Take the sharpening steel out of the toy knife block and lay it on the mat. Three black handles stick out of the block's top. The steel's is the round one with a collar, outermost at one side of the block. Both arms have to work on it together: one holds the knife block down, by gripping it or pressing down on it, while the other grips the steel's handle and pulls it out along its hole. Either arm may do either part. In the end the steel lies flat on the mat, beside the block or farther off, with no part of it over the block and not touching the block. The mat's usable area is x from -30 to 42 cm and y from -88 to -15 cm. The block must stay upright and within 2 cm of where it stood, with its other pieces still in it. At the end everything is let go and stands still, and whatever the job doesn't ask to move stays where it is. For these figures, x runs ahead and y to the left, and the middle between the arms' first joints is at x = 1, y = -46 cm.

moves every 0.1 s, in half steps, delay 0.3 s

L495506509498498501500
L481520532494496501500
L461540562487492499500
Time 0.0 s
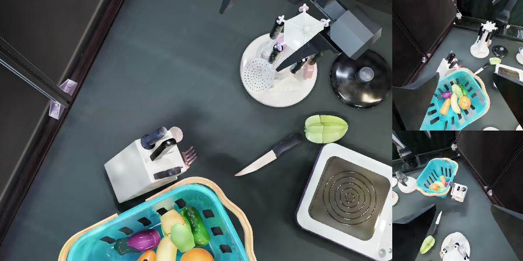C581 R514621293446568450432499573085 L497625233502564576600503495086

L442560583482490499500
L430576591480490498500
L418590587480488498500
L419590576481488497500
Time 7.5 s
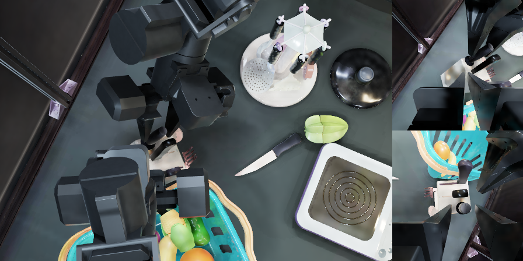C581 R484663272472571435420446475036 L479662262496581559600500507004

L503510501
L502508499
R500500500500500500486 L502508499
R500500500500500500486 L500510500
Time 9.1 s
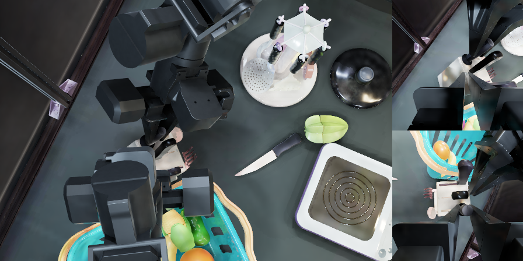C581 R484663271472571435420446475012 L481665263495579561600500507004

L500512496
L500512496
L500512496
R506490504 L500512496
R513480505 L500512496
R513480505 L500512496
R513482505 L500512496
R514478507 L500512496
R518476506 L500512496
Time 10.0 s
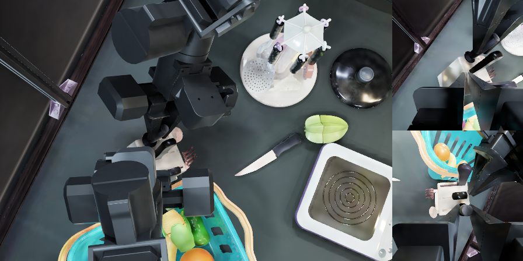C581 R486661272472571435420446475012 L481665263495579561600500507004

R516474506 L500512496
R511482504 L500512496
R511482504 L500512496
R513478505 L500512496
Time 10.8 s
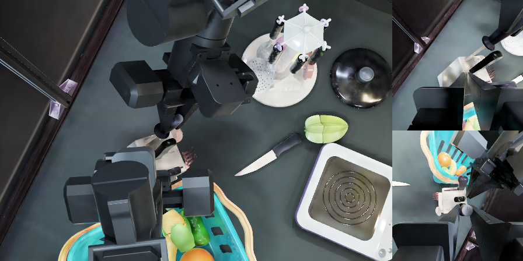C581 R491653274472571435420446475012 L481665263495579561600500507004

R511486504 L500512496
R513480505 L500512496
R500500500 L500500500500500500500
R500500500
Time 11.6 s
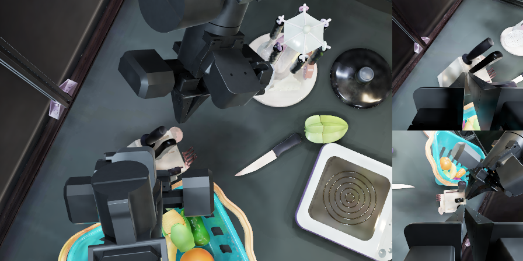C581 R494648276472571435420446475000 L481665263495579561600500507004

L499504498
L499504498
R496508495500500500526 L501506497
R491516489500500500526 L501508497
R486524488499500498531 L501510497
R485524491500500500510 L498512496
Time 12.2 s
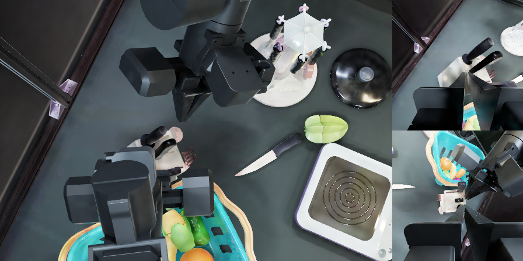C581 R494647276472571435420446475002 L481665263495580560600500507004

R486526493502500499506 L500512496
R491518495 L500510496
R492516497 L500514496
R489514496 L500512496
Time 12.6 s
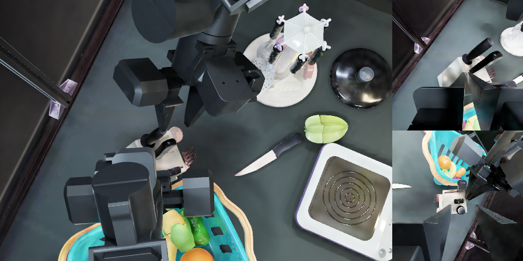C581 R492651274472571435419446475036 L481665263495579561600500507004

R489518494 L500512496
R489518496 L500514496
R489516496 L500514496
R492512497 L500514496
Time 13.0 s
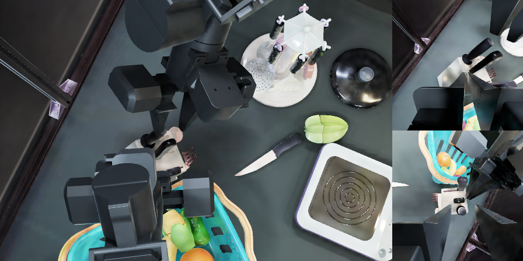C581 R490655273472571436419446475036 L481665263495578562600501507004

R496512495 L500512496
R495512498 L500512496
R495510498 L500514496
R495510498 L500514496
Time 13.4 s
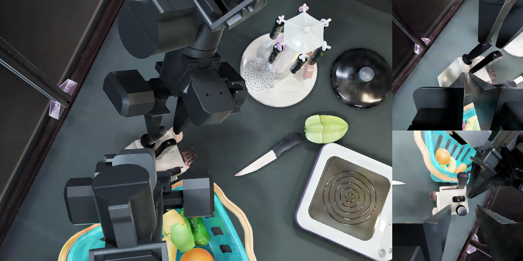C581 R488658272472571436419447475036 L481665263495578562600501507004

R495510498 L500512496
R496510495 L500512496
R497508497 L500512496
R497508497 L501512497
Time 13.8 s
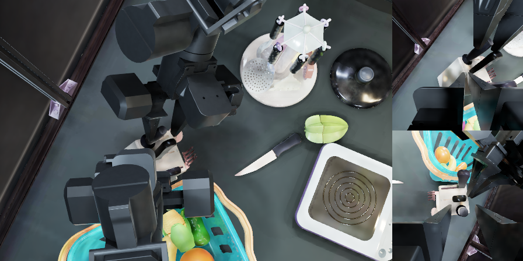C581 R487659272472571436419447475036 L481665263495578562600501507004

R497504499 L501512497
R497506499 L500512496
R495508498 L498512496
R497508497 L500512496
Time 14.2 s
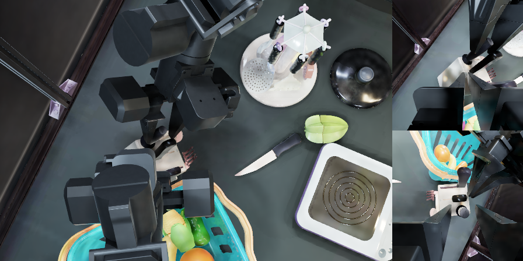C581 R486661271472571436419447475036 L481665263495578562600501507004

R497508497 L500512496
R495506498 L500512496
R495510498 L500512496
R497506497 L500512496
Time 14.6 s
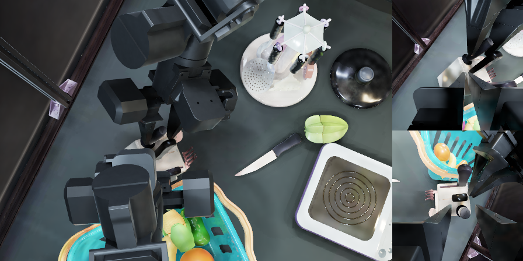C581 R485662271473572436419447475036 L481665263495578562600501507004

L501512497
L501512497
R500500500498500501486 L500512496
R500500500498500501486 L500512496
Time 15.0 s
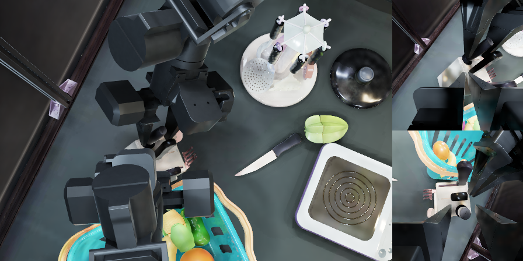C581 R484663271472572436419447475036 L481665263495578562600501507004

L500512496
R500500500500500500505 L500512496
L500512496
L501512497
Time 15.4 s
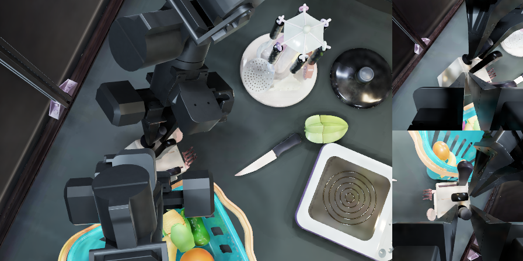C581 R484664271472571435419446475020 L481665263495578562600501507004

L501512497
R500500500500500500478 L500512496
R500500500500500500478 L500512496
R500500500500500500488 L500512496
R500500500500500500489 L500512496
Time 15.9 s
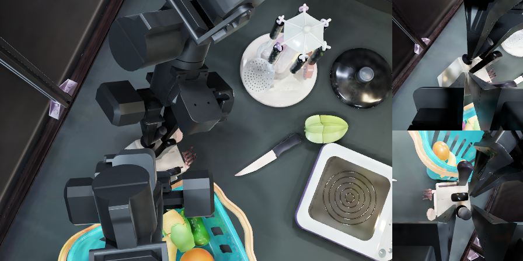C581 R484664271472571435419446475018 L481665263495578562600501507004

R500500500500500500489 L500512496
L501512497
L501512497
L500512496
L498512496
L500512496
L500512496
L500512496
L501512497
R508490503 L501512497
R513480505 L500512496
R513480505 L498512496
R511482506 L500512496
R514480507 L500512496
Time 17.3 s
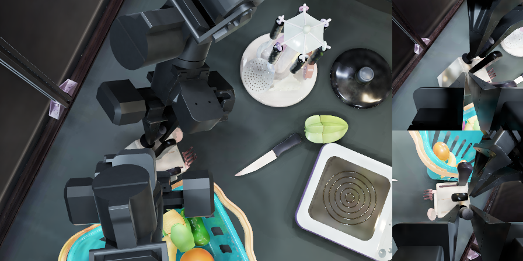C581 R485662271472571435419446475012 L481665263495578562600501507004

R517474508 L500512496
R517476508 L500512496
R511482504 L500512496
R511484504 L501512497
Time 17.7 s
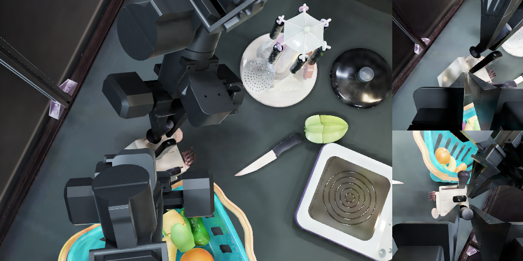C581 R488658272472571435420446475012 L481665263495578562600501507004

R513480505 L501512497
R516474506 L500512496
R516476506 L498512496
R516476506 L500512496
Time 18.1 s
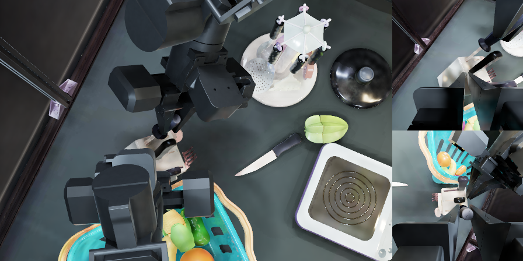C581 R490654273472571435419446475012 L481665263495578562600501507004

R509486505 L500512496
R511484504 L500512496
R511480506 L501512497
R516474506 L500512496
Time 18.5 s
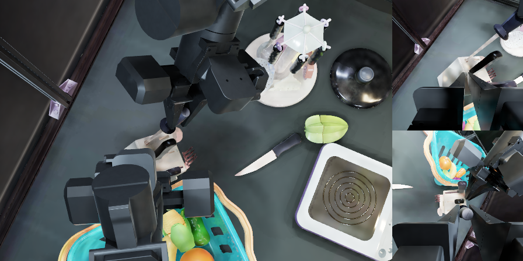C581 R493649274472571435420446475012 L481665263495578562600501507004

R516474506 L500512496
R516474506 L500512496
R511486504 L500512496
R503466501 L499486498
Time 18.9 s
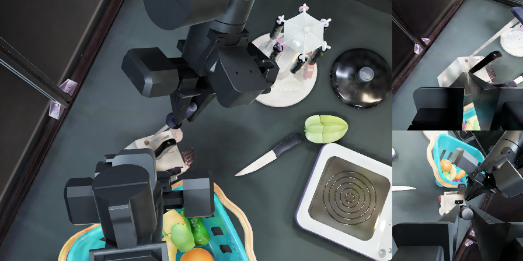C581 R495645275472571435420446475012 L481665263495578562600501507004

R500442500 L501460502
R482426508 L501428482
R463428516 L504408464
R473458514 L504434464
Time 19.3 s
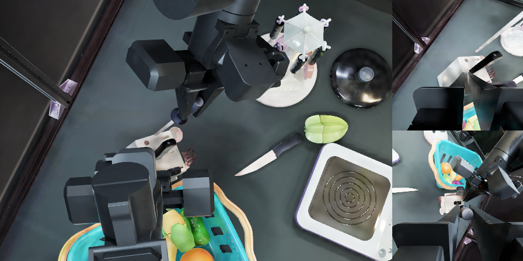C581 R497639276472571435420446475012 L481665262496580560600500507004

R492486506 L501468478
R501502497 L501488487
L501488487
L502488488
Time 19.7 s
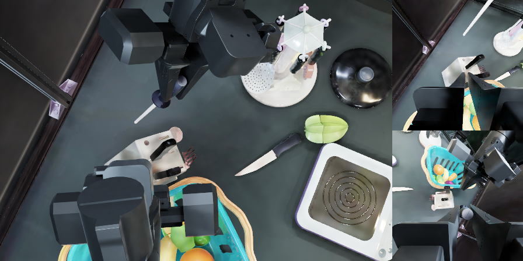C581 R492628278472571435420446476012 L481651257496580560600500507004

L502488488
L501490491
L501490493
L501492491
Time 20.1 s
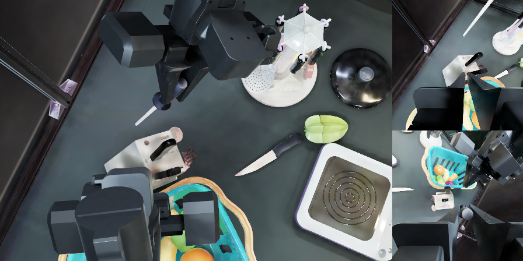C581 R492628278472571435420446475012 L481649255495580560600500507004

L501492493
L501492493
L501494493
L499492494
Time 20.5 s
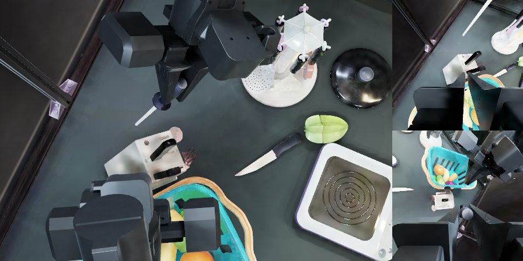C581 R492628278472571435420446475012 L482647253495580560600500507004

L501492493
L501494493
L499494494
L501494493
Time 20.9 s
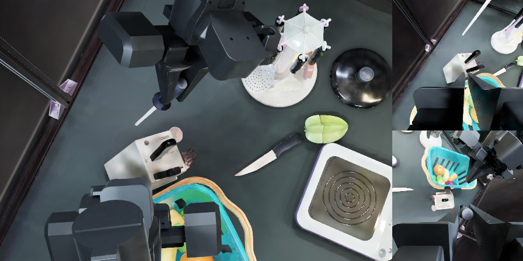C581 R492628278472571435420446475012 L482646252495580560600500507004

L499492494
L499492494
L500494496
L501496497
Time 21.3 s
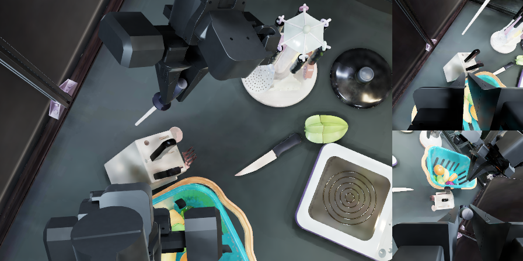C581 R492628278472571435420446475012 L482644251495580560600500507004

hold
hold
hold
hold
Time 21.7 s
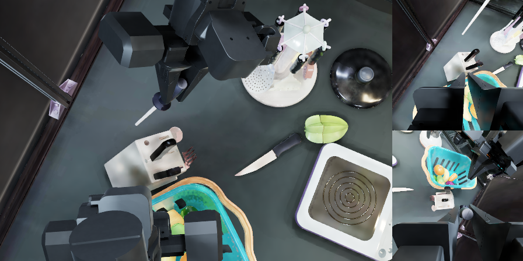C581 R492628278472571435419446475012 L482644250495580560600500507004

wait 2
R494520511506506493490
R481570541521524478490
R469626585539548459490
R470666628555566446490
R488674660566574441490
R513656673571572443490
R531624665568562451490
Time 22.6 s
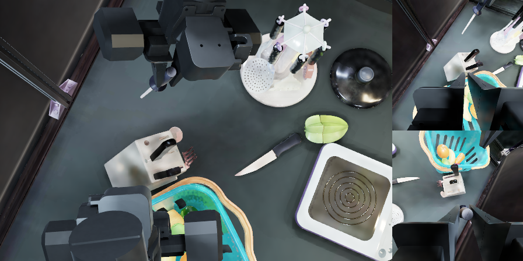C581 R489644289475586456407466486012 L482643250495580560600500507004

R537584632556546463490
R528544581536528478490
R512516532514510492490
R502502506
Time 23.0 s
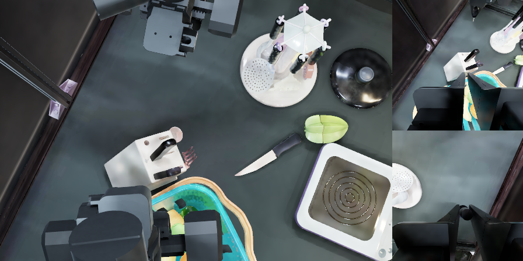C581 R492672322501600507403499524012 L482643250495580560600500507004

hold
hold
hold
hold
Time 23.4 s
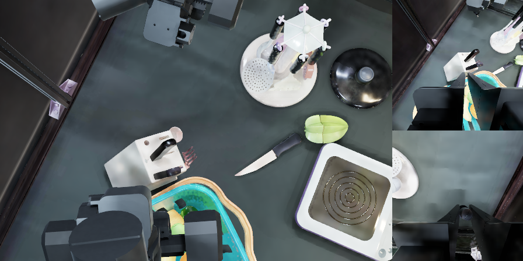C581 R495676329509598518405503532012 L482643250495580560600500507004

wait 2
R500512500500500500506 L500502500500500500539
R500524500 L500500500500500500539
R502526499 L499500498500500500524
R499524492
R496522485
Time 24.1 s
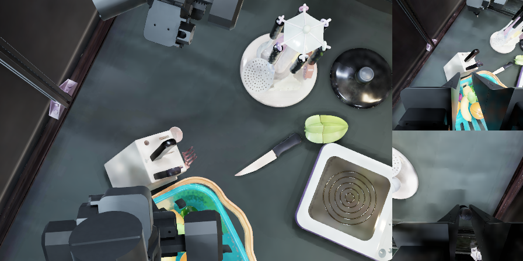C581 R495677329508598518405502532012 L482643250495580560600500507029

R495520483
R495520483
R495522483
R496522485
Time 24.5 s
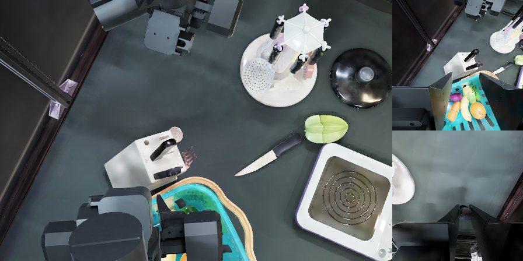C581 R494682327508598518405502531012 L482643250495580560600500507043

R497524488
R498522490
R498522490
R499520492
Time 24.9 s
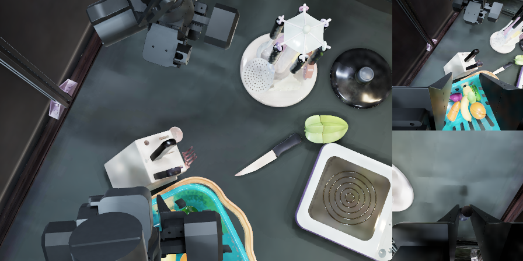C581 R493685324508598518405502531012 L482643250495580560600500507043

R499518494
R499518494
R500516496
R500516496
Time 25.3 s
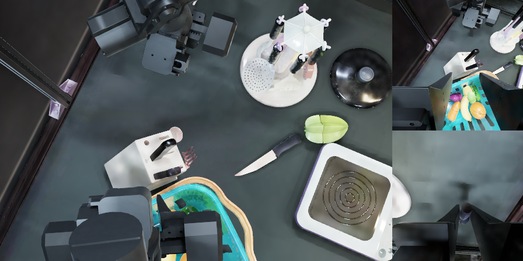C581 R493689322508598518405502531012 L482643250495580560600500507043

R500514496
R500512496
R499510498
R501508497
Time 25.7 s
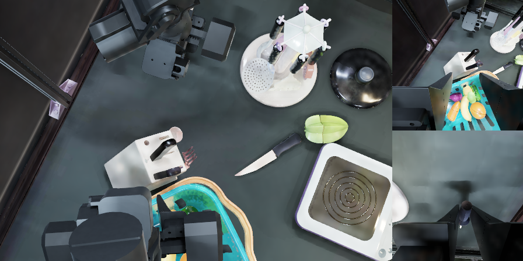C581 R492692321508598518405502531012 L482643250495580560600500507043

R502510499
R502510499
R500512500
R499512498
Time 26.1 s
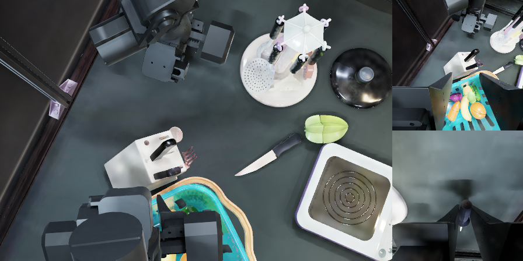C581 R492693321508598518405502531012 L482643250495580560600500507043

R501512497
R501510497
R501510497
R502512499
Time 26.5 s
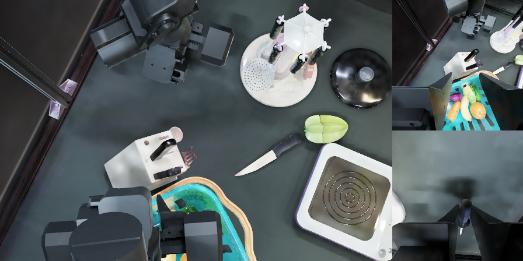C581 R492695321508598518405502531012 L482643250495580560600500507043

R502510499
R500504500
hold
hold
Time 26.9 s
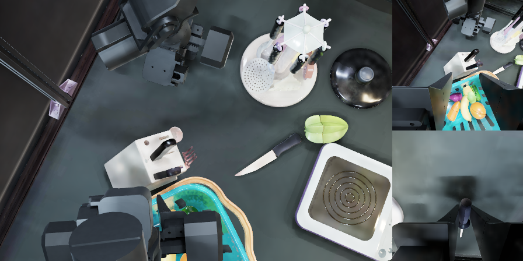C581 R492697320508598518405502531012 L482643250495580560600500507043

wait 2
R500506500
R503512501
R503510501500500500531
R500504500500500500531
